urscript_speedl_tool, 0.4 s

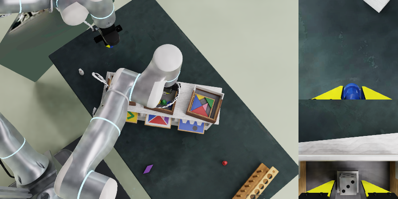R 63 1341 443, 2 100 9, 97 1 -25, 26. L -187 1404 702, 4 99 -10, -86 -2 -51, 16. Camera 1533, 0 96 29, 100 0 0

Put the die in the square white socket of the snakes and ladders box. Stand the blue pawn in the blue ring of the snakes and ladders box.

speedl(in_tool([-0.049, 0.093, -0.098, 0.03, 0.01, -0.35]), a=5) # right
rq_move(148) # right
speedl(in_tool([0.215, -0.035, -0.146, 0.04, 0.00, -0.41]), a=5) # left
rq_move(255) # left
